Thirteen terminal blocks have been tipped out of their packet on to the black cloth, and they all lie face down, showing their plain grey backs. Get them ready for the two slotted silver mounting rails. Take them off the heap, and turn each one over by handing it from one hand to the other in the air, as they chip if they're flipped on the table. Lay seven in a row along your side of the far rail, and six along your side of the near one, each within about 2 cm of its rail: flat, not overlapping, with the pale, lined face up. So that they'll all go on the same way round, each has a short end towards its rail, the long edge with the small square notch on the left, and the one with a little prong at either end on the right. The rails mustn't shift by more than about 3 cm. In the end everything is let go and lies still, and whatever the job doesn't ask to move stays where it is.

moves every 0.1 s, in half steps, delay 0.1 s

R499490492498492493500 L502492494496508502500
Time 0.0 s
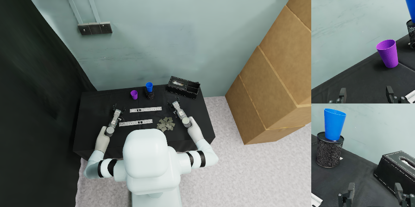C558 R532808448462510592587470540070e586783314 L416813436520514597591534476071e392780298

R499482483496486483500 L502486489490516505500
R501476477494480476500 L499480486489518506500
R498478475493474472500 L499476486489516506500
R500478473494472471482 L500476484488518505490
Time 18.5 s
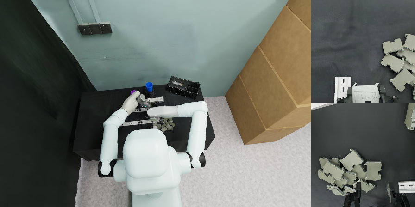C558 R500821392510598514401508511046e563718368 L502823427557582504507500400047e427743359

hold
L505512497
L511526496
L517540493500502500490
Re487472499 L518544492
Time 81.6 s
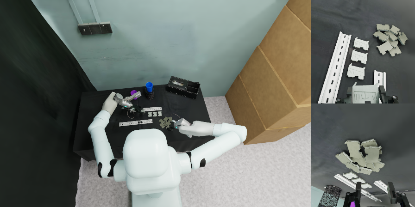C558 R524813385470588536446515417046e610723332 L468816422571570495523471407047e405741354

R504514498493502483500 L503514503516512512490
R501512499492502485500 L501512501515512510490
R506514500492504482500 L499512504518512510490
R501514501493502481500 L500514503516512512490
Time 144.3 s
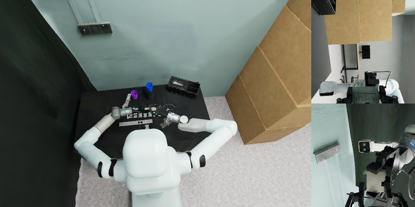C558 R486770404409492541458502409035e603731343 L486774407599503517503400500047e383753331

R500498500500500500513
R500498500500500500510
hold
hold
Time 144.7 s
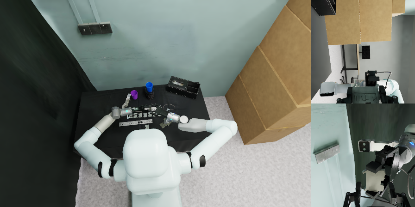C558 R486770404409492541458502409046e603731342 L486774407598503517503400500047e383753331

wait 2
R515508498490504496500 L487504502509504505490
R529514494480508493500 L475508504516510512490
R537520498474514490500 L468512506519512514490
R533522502470516489500 L470514503522512514490
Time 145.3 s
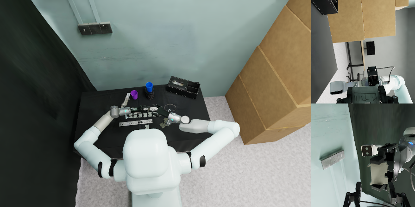C558 R489772404411500546454495411046e606729339 L483776407599508512509401493047e383752331

R530526505465516488500 L474520499522512514490
R529524507465516488500 L476520497521512513490
R529524510468518488500 L480522496519514514490
R528524511468518488500 L481526494521514516490e498474514
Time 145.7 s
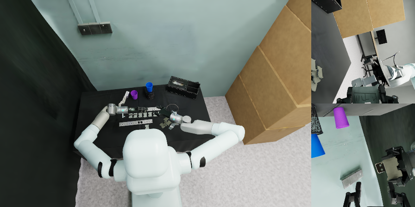C558 R496778405418520553443478421046e610726333 L477781406598517505517405476047e383750333

R526526510468516488500 L483526493522514514490e497472513
R525524511470516489500 L480528490521512516490
R523526513468516488500 L481528491521512516490
R521526513468516488500 L482528490521514516490
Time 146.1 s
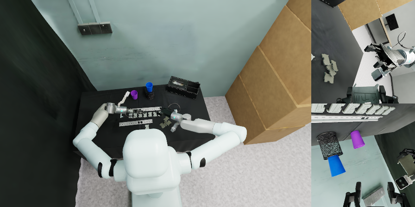C558 R501785407427541555432465436046e611724331 L474787404596527499524412459047e383747335

R519526514468516488500 L484528491521514516490
R521528516468516488500 L484528491521512516490
R522528517468516488500e487500521 L484528491522512514490
R522528517469516486500e485502526 L485528487522514514490
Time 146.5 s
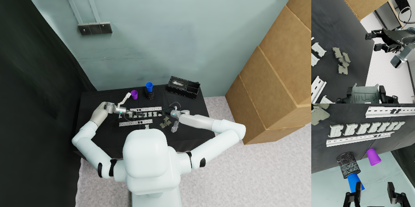C558 R506791409438560551422458454046e609722335 L470793402592538495529422444047e382744336

R521532516468516488500 L488528487521514516490
R519534514468516488500 L488528487521514516490
R519532517468516488500 L488528487522514514490
R518530516467516486500 L488528487521514513490
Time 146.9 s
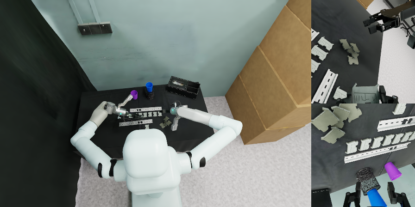C558 R510798411450576540414456475046e605722341 L467800399587549493530436430047e381742335

R519532517467516486500 L488530487521514516490
R518532519469516486500 L489530488521514516490
R519534517469516486500 L489530488522514514490
R519534514467516486500 L489530488522514514490
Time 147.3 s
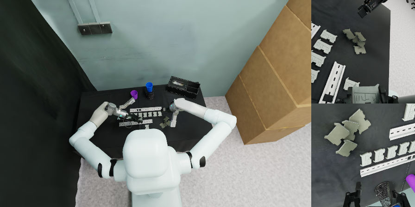C558 R514804413461588525408460496046e598720349 L465806397580559493529451418047e380741334

R521538516465518485500 L489530488521514516490
R519540514467518486500 L492530488521514516490
R518540510467516486500 L494530489521512516490
R519540509465516485500 L492532488522512514490
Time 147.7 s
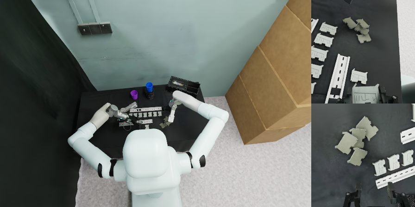C558 R517811416470595506406470516046e588720357 L463813394573569495525467409047e379740333

R515538508465516485500 L494530489521514513490
R512534508469514486500 L496526489518514513490
R509524505481510491500 L501516493510508509490
R507520504483510493500 L501510496512508508490
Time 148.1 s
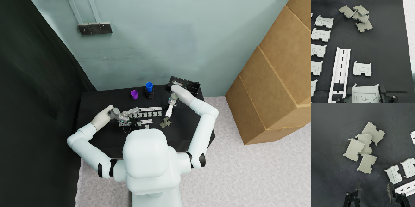C558 R520816417478597487407483531046e575724364 L461819392566575499519482403047e378740332

R508520499480510490500 L499512499513508509490
R506522500478510489500 L500514497513508509490
R503516500487506494500 L501508499509506505490
R503516500488506495500e455504511 L501508499509506505490
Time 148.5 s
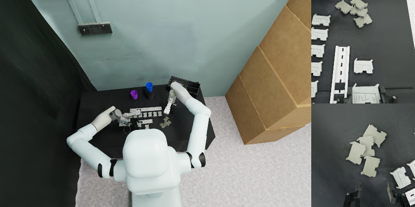C558 R521819417482595476408492539046e566728367 L461821392561579502514491401047e377739332

R504516496484506494500e444510512 L501510501513508509490
R510516501488504489500 L504510498513508509490
R504514501494504495500 L504504498506504505490
R503510500
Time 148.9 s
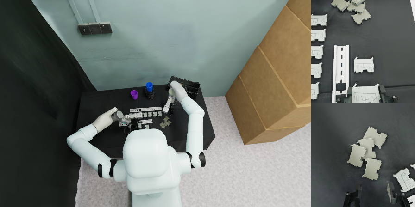C558 R521821416483593468410498543046e558730369 L461823392557582505510499401047e377739332

R501504499
hold
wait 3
R500520494510502495500 L507512501
R498538487521506492500 L514524502
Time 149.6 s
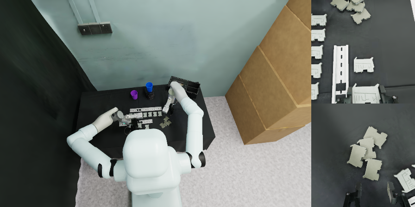C558 R521823417484594469410499544046e558730369 L462823392557582505510500400047e378739333

R500540479523506489500 L518538500500498500490
R500534479523506489500 L517544499
R498528485514502493500 L510538498
R499522489 L503530497
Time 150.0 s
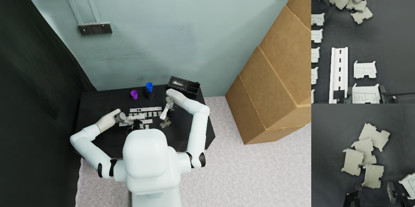C558 R520831414489598485413498548046e565725368 L465830392557582506510500401047e380742334

R503516497e507522498 L499522499
R501516496e507524498 L499518499
R499510499 L499512501
R500506500 L499508501
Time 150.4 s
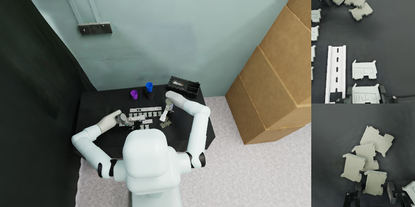C558 R520834413490599486412498548046e566727367 L465833392557582506511500401047e381744335

R501502501500500500477 L497504500500500500514
R500500500500500500477 L499504499500500500507
R500500500500500500484
R500500500500500500488
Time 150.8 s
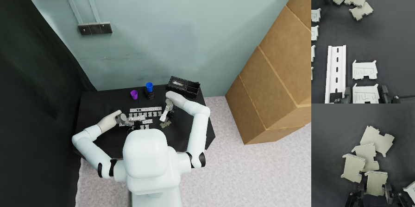C558 R520834413490599486412498548036e566727367 L466834392557582506510500401054e382744335

R500500500500500500488
R500500500500500500488
R499484499 L497484500
R497468500 L497468500
R492450501495502509490 L497454500510506495500
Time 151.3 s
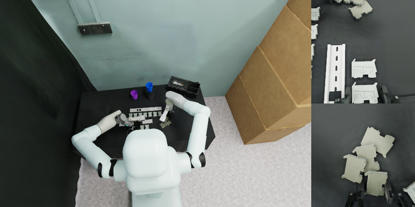C558 R520833412490598486412498548036e567727367 L465833392557582506511499401054e381744334

R486444498490504518490 L496452502518512492500
R484444497489504522490 L492454501526516491507
R481444497489506522490 L492452501531520490507
R477446493487506521490 L491454498531522490505
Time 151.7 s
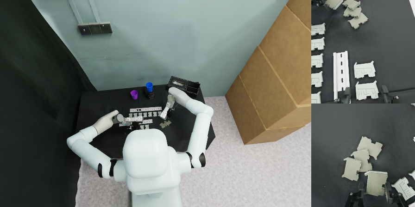C558 R516823411478595478414492550036e570724366 L464824392562578511501513401057e376740330

R474448493487506521490 L490454499532522491500
R473450492487504521490 L490454496533522489500
R472452489487504521490e500484500 L490454496532522488500
R469454486487506521490e500480500 L487456497532520488500
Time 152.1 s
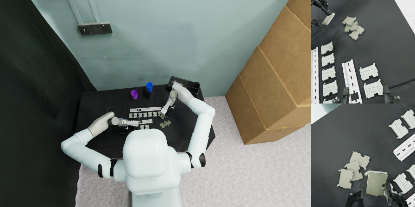C558 R510812408463588470417484554036e572723366 L462815391570569518487537408060e371737323

R474456487488504519490 L487458497531520490500
R472456486487504521490 L487458494531520490500
R469456486487506521490 L488456495532522488500
R466460484487504521490e500492500 L488458495531522490500
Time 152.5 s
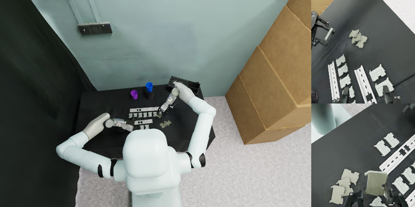C558 R504804405451580464421478558036e573722365 L460808391577560521478555420060e368735318

R463460481487504521490e496490502 L486460498532520491500
R468462482487504518490 L486458498532520491500
R466460481486504519490 L486458498531520490500
R465462480487504521490 L486458498531520490500
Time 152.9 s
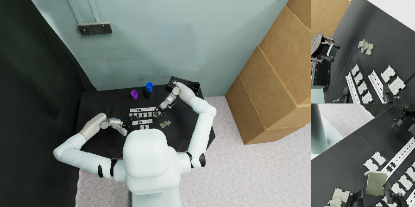C558 R496795401438566458428473564036e573721365 L458798389585548520471576442060e366734314

R463464478486504522490 L486460498531520490500
R460462478486504522490e499500501 L486458498532520488500
R462464477487504521490e497498500 L487458499532520488500
R462468477487504518490 L489458498531520490500
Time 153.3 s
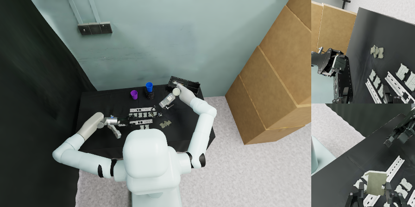C558 R488787397427551454435468569036e574723365 L456789388592537516470589466060e366734312

R460466478486504519490 L490458496531520490500
R460466478486504522490 L493456496532522488500
R459468477486504522490 L493456496532522488500
R457470476486504522490 L494456498531520490500
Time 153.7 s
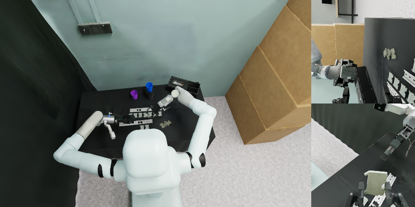C558 R480780393420536452441466574036e574724365 L454781386596527507474596492060e367736313

R457470476486504522490 L497456497531520490500
R465476477487502518490 L503460497528518490500
R472482480490502515490 L504470498521514492500
R475486486492502512490 L504478498517510493500
